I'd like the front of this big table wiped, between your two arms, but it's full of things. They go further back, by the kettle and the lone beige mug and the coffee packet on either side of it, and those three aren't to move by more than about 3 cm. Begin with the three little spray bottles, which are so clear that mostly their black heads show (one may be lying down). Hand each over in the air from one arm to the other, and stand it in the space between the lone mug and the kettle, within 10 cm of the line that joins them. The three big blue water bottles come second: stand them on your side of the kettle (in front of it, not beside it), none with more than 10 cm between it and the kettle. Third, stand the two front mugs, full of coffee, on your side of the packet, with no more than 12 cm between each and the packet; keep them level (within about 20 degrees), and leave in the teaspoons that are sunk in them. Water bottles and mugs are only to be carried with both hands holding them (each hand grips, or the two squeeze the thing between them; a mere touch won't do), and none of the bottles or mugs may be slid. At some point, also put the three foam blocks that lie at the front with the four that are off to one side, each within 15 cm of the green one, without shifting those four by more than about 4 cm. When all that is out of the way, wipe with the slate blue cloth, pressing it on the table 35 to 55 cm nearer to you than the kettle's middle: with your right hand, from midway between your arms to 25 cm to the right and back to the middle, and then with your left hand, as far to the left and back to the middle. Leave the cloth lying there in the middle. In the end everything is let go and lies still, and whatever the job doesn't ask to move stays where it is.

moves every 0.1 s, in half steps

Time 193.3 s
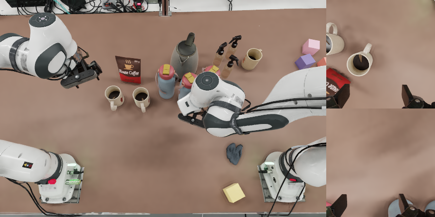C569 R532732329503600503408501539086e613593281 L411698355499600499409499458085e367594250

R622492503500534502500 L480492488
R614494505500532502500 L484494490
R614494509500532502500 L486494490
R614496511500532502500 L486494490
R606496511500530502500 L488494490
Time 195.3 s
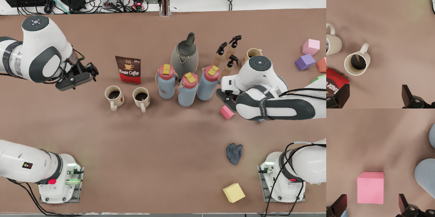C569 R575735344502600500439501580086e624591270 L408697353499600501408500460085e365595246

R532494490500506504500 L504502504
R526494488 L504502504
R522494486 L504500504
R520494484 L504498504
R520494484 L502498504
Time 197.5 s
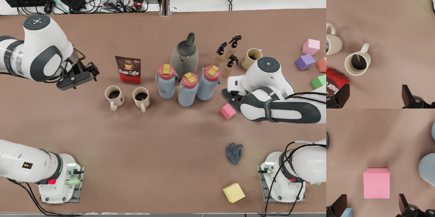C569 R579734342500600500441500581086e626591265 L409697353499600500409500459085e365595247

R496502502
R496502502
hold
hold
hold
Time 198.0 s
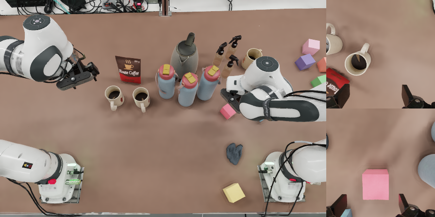C569 R579734343500600499441500581086e625591267 L409697353499600500409500459085e365595247

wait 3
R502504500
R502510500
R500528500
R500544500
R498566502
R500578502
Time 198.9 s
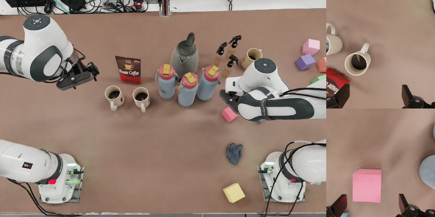C569 R578739343499600499441500581086e623591272 L409697353499600500409500459085e365595247

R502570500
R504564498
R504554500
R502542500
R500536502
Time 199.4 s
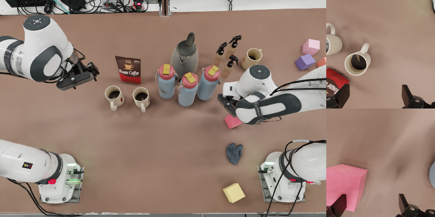C569 R578749343500600498441501581086e619592284 L409697353499600500409500459085e365595247

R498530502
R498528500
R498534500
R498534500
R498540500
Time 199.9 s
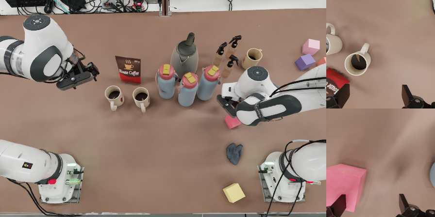C569 R578750343501600499442501581087e619593286 L409697353499600500409500459085e365595247

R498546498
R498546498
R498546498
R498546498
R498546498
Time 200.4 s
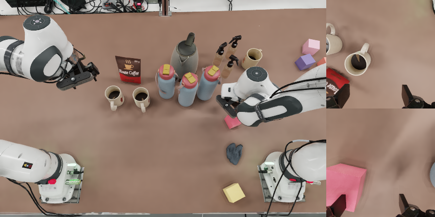C569 R578750343502600500441501581087e619593286 L409697353499600500409500459085e365595247

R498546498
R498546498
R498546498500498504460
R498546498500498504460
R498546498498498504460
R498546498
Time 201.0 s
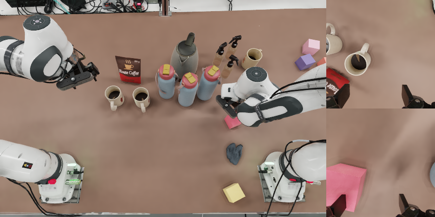C569 R578750343502600500441501581086e619593285 L409697353499600500409500459085e365595247

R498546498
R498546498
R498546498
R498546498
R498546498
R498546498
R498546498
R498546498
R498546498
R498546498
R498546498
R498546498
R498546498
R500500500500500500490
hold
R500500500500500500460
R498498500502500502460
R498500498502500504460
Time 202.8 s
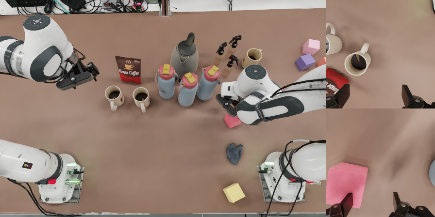C569 R579748344504600499442503581066e619592284 L409697353499600500409500459085e365595247

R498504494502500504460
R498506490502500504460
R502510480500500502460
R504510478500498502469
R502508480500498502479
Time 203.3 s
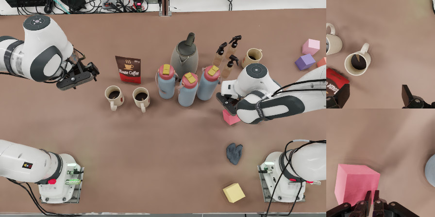C569 R579747345504600500442502582004e620592283 L409697353499600500409500459085e365595247

R502508482500498502494
R500506484
R500506486
R500506486
R500504486
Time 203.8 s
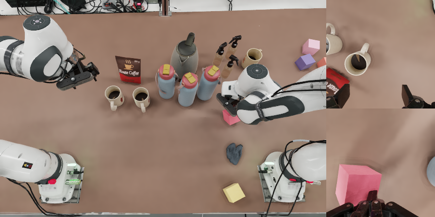C569 R579747344503600500442502581000e620592283 L409697353499600500409500459085e365595247

R500504488
R500502490
R502500490
R504500492
R504500494
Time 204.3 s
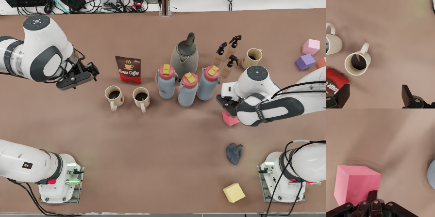C569 R578748343502600500441501581000e619592283 L409697353499600500409500459085e365595247

R506500496
R506500496
R506500498
R506496498
R506492498
R506482498
R506472498
R508460496
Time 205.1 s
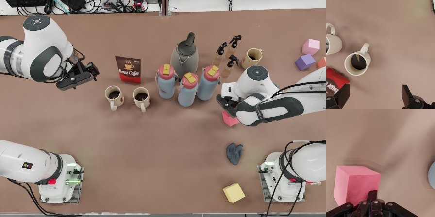C569 R578748342502600499441502581000e620592282 L409697353499600500409500459085e365595247

R508450498
R510444496504500500540
R512442494504500500540
R516444482506500502540
R518446472506500502540
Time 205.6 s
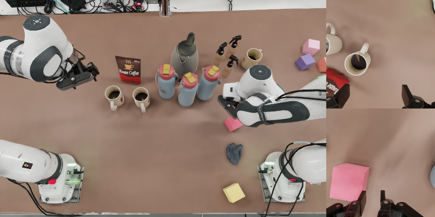C569 R578743338502600498441503581032e622591274 L409697353499600500409500459085e365595247

R516454478506500502540
R516456478506500502540
R514458480506500502535
R512460482504500502523
R510464488504500502511
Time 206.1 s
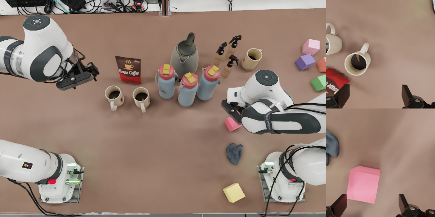C569 R580740332501600498441502581086e627591264 L409697353499600500409500459085e365595247

R508464492
R506466496
R506466496504500504500
R504468496
R504468496
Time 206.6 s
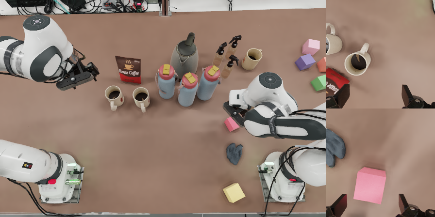C569 R581738329501600498441502581086e630592259 L409697353499600500409500459085e365595247

R504468496
R502470502
R502472506
R500472510
R500474510
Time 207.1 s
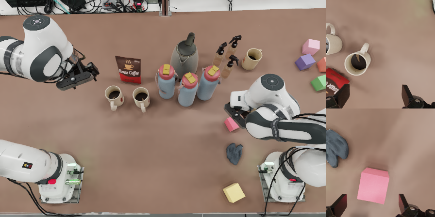C569 R582737327501600499441501580086e632592256 L409697353499600500409500459085e365595247

R500474510
R500476510
R498476510
R498482508
R498490506
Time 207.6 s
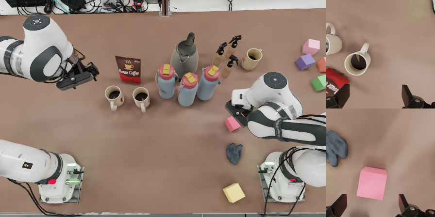C569 R582734328499600500441500581086e634593253 L409697353499600500409500459085e365595247

R500498504
hold
R502506500
R502506500
R502506500
R502506500
R502506500
R500504500
R500504502
R500504502
R500504502
R500504502
R500504502
hold
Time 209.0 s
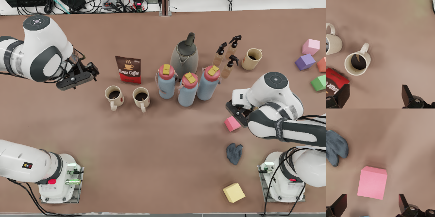C569 R582734328500600500441500581086e635593252 L409697353499600500409500459085e365595247

R498502504
R498500504
R496498506
R496498506
R496498506
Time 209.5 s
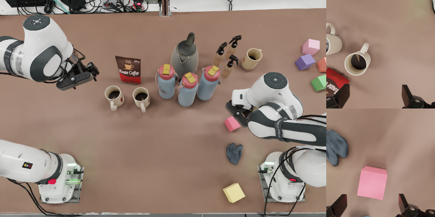C569 R582735328500600500441500581086e634593253 L409697353499600500409500459085e365595247

R498498504
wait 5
R500502498500502498500
R498502498502504496500
R496506496506508492500
R494510494508512488500
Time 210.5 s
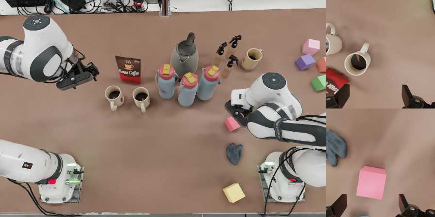C569 R582735328501600501442500582086e633593253 L409697353499600500409500459085e365595247

R490516490512516482500
R488520488514520478500
R486526488516524474500
R484530486516526470500
R492548492512522478500
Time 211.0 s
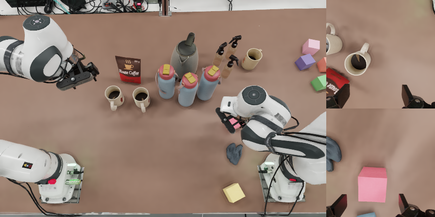C569 R580738326517598511453499588086e626593255 L409697353499600500409500459085e365595247

R500560496506516484500
R506560500500510492500
R508558500498508498500
R506552500496506500500
R504542498
